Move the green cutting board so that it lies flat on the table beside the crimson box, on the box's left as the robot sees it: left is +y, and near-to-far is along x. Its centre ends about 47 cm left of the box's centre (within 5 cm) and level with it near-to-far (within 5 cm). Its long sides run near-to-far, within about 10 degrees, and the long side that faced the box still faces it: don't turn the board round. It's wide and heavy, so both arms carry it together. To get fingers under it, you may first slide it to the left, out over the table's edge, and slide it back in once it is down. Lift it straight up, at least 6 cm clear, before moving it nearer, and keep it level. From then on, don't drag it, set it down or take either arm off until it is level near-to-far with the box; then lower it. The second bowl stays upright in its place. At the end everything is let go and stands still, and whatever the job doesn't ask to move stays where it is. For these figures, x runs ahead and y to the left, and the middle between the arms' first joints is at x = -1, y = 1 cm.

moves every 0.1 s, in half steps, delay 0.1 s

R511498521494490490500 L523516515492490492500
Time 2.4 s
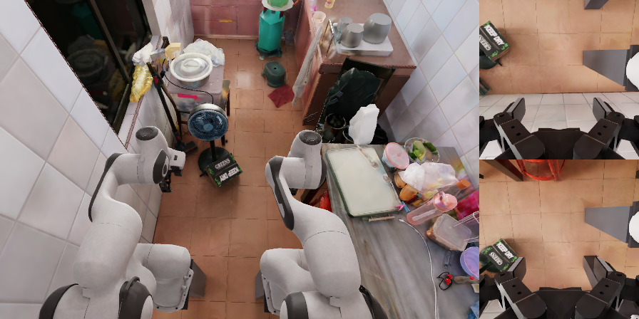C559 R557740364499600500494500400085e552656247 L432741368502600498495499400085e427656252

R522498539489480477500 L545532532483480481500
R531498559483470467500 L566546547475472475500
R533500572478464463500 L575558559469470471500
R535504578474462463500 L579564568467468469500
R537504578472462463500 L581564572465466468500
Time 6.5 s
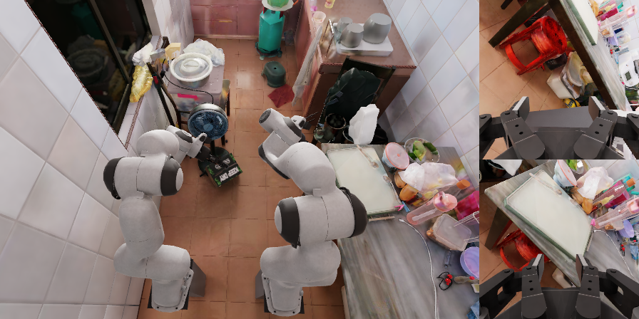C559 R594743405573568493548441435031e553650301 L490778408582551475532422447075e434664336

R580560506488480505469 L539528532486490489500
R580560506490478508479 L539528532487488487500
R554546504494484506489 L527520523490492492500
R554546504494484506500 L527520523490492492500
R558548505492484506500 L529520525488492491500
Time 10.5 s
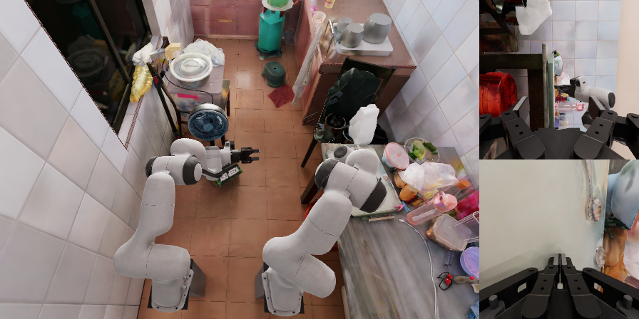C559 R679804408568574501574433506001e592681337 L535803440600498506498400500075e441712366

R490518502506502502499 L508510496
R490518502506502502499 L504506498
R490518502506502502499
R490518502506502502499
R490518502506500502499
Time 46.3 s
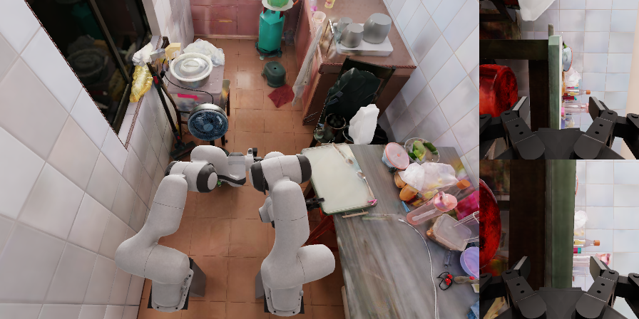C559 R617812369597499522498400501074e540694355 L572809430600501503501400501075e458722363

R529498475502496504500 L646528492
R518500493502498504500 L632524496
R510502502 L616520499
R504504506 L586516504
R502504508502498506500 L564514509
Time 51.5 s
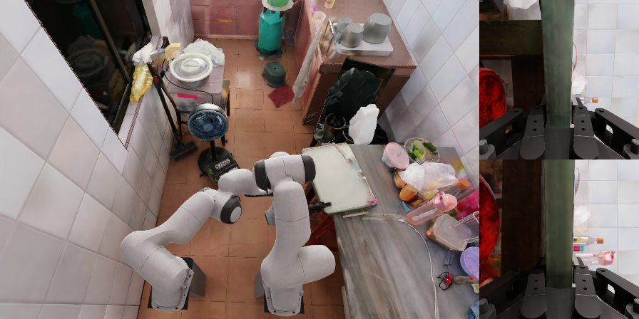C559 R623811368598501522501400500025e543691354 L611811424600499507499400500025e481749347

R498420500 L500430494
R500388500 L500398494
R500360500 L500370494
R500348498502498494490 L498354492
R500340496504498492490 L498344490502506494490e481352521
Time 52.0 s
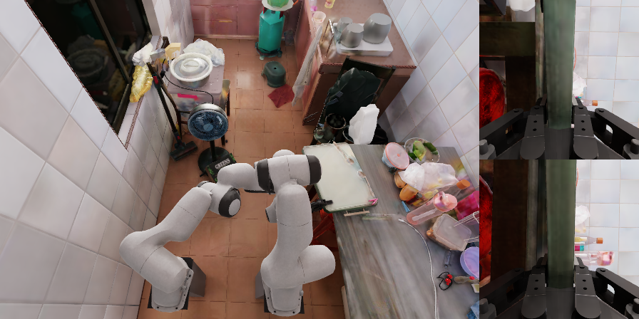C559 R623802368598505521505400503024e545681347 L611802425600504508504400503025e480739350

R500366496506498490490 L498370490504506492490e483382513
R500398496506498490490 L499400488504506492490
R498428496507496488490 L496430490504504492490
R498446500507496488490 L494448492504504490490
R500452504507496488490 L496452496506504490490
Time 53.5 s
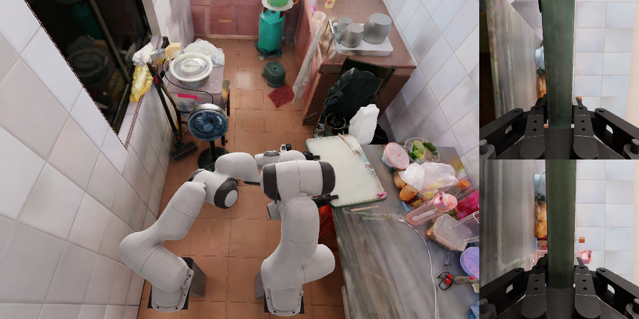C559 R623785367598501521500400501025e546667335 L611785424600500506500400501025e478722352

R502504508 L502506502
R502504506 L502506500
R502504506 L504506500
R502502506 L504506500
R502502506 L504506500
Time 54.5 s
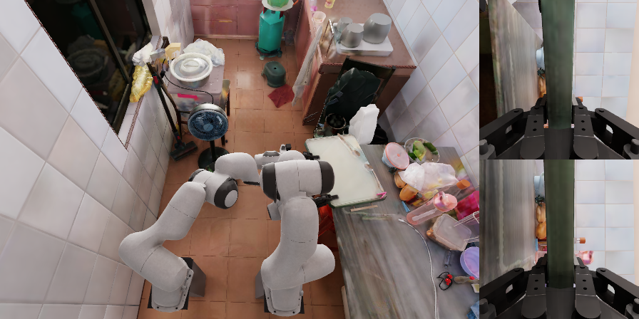C559 R623786367598500522500400500025e546668336 L611786424600500506500400500025e478722352

R500496504 L504500498
R500496492500502500490 L509500488
R499496480500504500490 L511500476500504500490
R498496456500508500490 L516500455500506500490
R497496434500512500490 L521500433500510500490
R496498410500514500490 L526500409500514502490
R493496396500516500490 L527498395500516502490
R489496389500516500490 L525494389502516504490
R487494389500516502490 L523492387502516504490
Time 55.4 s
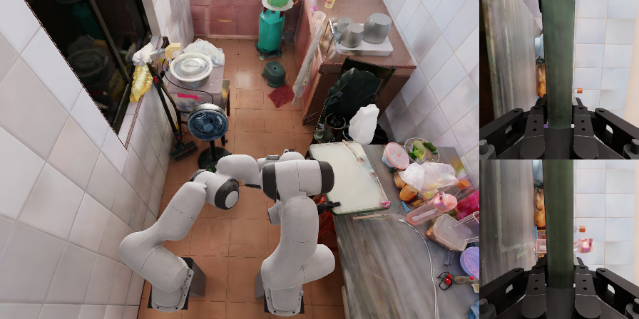C559 R624786354599500515500400500025e546668336 L615787412600498499498400502025e479721351

R485492391500516502490 L519490389504516504490
R485492393500516502490 L519490389502516504490
R484490399500514502490 L517488397502516504490
R484488407500514502490 L514488403502516504490
R483488421500512502490 L512488416504512504490
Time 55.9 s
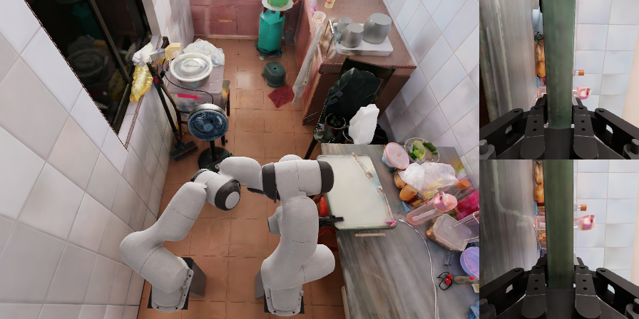C559 R624786337600500507500400500025e546668336 L620787395600498491499400502025e480717349

R485490433500510502490 L507488428504512504490
R484498451500508502490 L502496446504508504490
R486508463500506502490 L500506458504508504490
R485538473 L497536468504506504490
R487566477 L497564472504504504490
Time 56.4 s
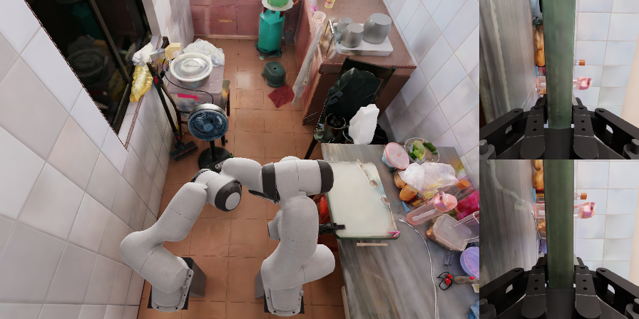C559 R623787331600499504499400500025e545670338 L622788388599499488499400502025e481717349

R489570481 L497568474504504504490
R491584484 L501584476
R495584486 L505584480
R497580486500506498490 L509578480
R499570486500508498490 L511568478502506500490
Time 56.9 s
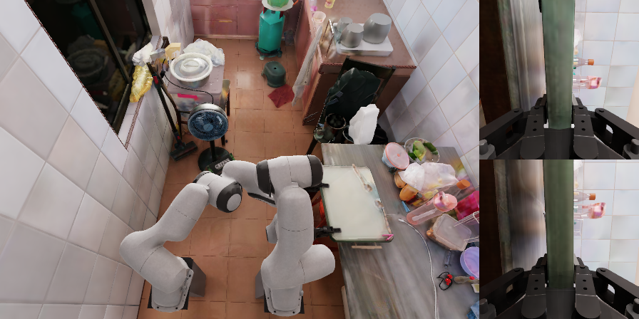C559 R622799330600501505501400500025e543681347 L620800388599500488501400502025e482723349

R499558484500508498490 L513556479502506500490
R499548484500508498490 L515546477502506500490
R499536484500508500490 L515536477502508500490
R497526482500510500490 L515524475502508500490
R497520482500510500490 L515520475502508500490
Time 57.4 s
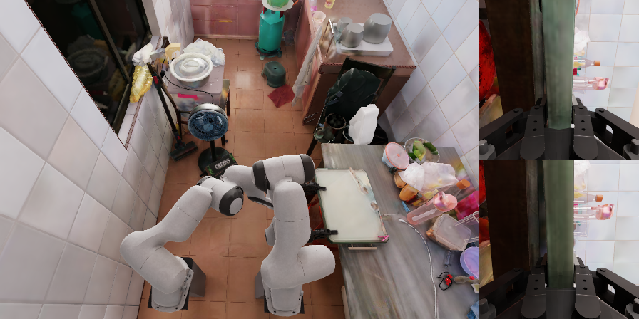C559 R623808330600500506500400499025e541692354 L620808388599499489500400501025e483730348

R495520482498510500490 L513524475502508502490
R495522480496508502490 L511528472500508502490
R493524480496508502490 L509532472500508502490
R493522480494508502490 L509532472500508504490
R493518480494508502490 L509528472500506504490
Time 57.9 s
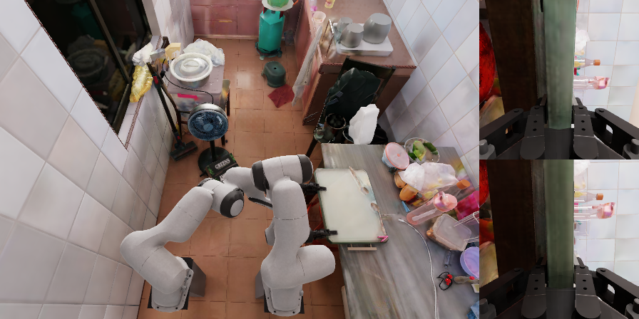C559 R623810331600499505499400498025e541696356 L620810388599498489498400500025e484733347

R491516480494508504490 L507526472500506506490
R491514480494508504490 L507524472500506506490
R491514480494508504490 L507522472500506506490
R491512480494508504490 L507522472500506506490
R491512480494508506490 L507522472500506506490
R491512480494508506490 L507522472500506506490
R491512480494508506490 L507522472500506506490
R491512480494508506536 L507522472500506506536
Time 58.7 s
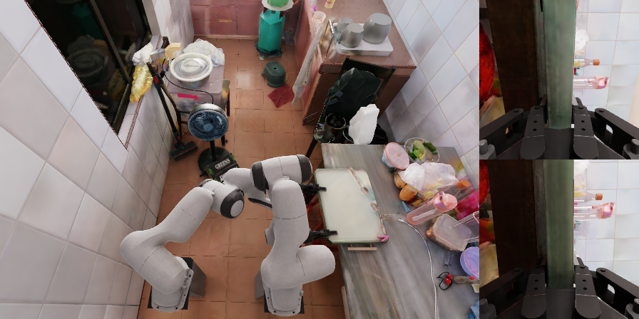C559 R623811331600498505498400498025e541697357 L620810388599497489497400500025e484734347

R491512480494508506536 L507522472500506506536
R491512480494508506536 L507522472500506506536
R489516473492510506527 L503524482498504508528
R488524461492512510518 L496524500498500508520
R488526461489510512509 L491522516498498508511
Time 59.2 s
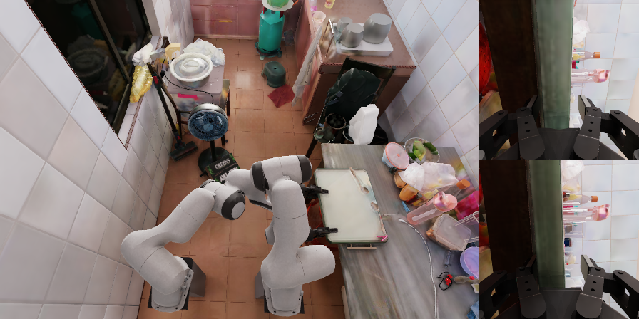C559 R623809332600495505495400496061e541697356 L623811382599497484497400499058e485735346

R489526468489508512500 L489518522498496508500
R495520474492506510500 L493510518498498506500
R499512484496504506500 L497502512
R500506492 L502498504
hold
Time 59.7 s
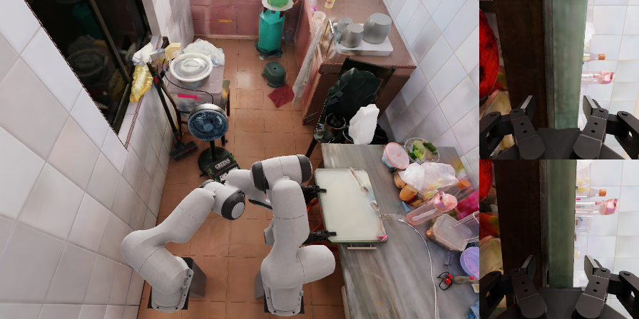C559 R622812328600500502500400500061e541697357 L621813385599500485500400500061e485735346

hold
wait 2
R482500505 L482500497
R464500504 L460500498
R452498506 L444500500
R446494510 L430496499
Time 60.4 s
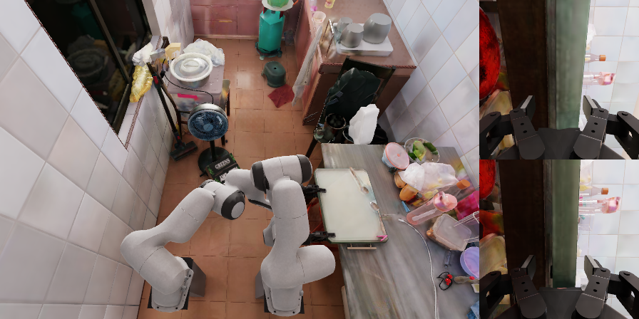C559 R618813327600502501502400500061e540697356 L619815386599501486501400501061e484735347

R459490514 L440486495
R471486515 L452478492
R487484513500498494460 L467478487502502498460
R495484512500498494460 L477478483504502498460
R499484512500498494460 L481480481504502498460
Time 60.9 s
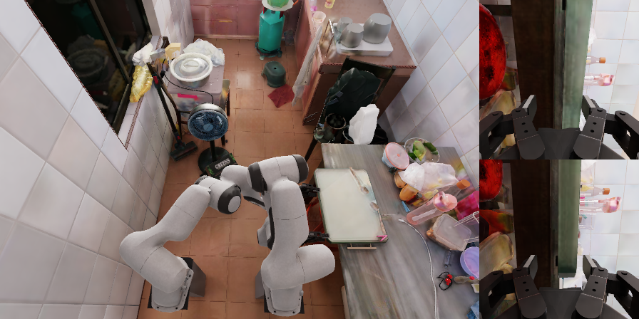C559 R613814327600503501503400501047e537696356 L613814388599500487501400502049e481732350

R499486512502498494460 L483488481504502498460
R499490512500498496463 L483498481502502500460
R497500512500498500472 L483508481502502502469
R497504512500498502475 L483514479502502502475
R497504512500498502475 L483514479502502504475
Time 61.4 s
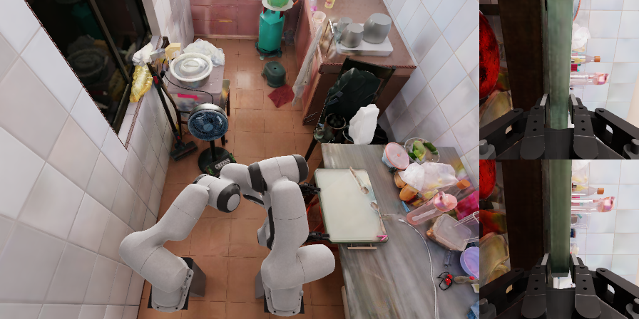C559 R613811327600500501500400500024e537696355 L613811388599499486499400501025e480729351

R497504512500498502475 L483514479502502504475
R497506512 L483514479
R497506512 L483514479
R497506512 L483514479
R497506512 L483514479
R497506512 L483514479
R497506512 L483514479
R497484512 L483494481
R497464512 L483472481
R503454512 L491464480
R510446510 L501456480
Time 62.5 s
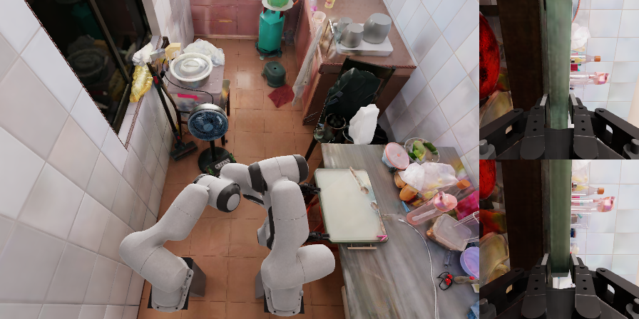C559 R613811327600501500501400500024e538694355 L613810388599500486500400500025e480728351

R530452511 L527460479
R546456510 L547466478
R546460510500496496490 L551470478
R548466510500496494490 L559476479
R544472512500496494490 L559482481498502494490
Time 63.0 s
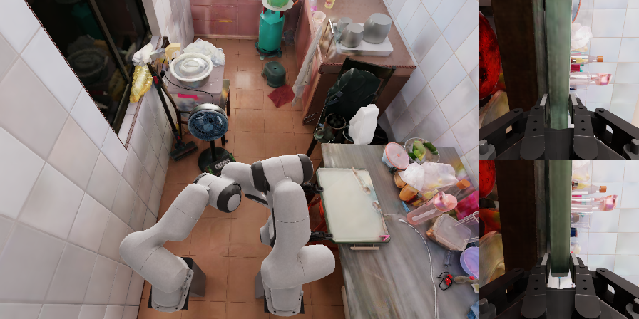C559 R617808326600503499503400500024e540690353 L617808387599503486503400500025e482727349

R537476514500494494490 L559486483498502494490
R533478515500494494490 L557488484498502492490
R527478517500492494490 L549488484498502494490
R523480517500492494490 L545490486498502494490
R521482517500492494490 L543492486
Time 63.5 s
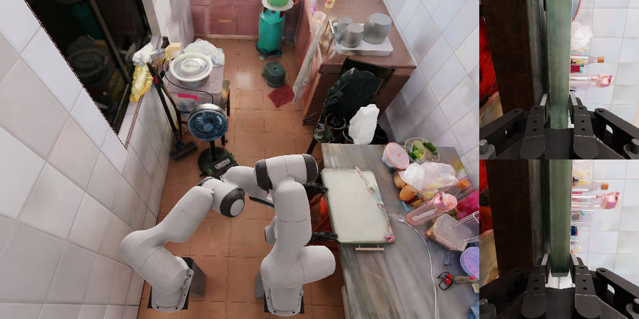C559 R622808326600503498503400501024e543690354 L622808387599502487502400500025e485731347

R519484517500492494490 L543494486
R521486517500492494490 L543494484
R519486517500492492490 L541494484
R515486517500492492490 L535494484
R511486517500492492490 L529494483
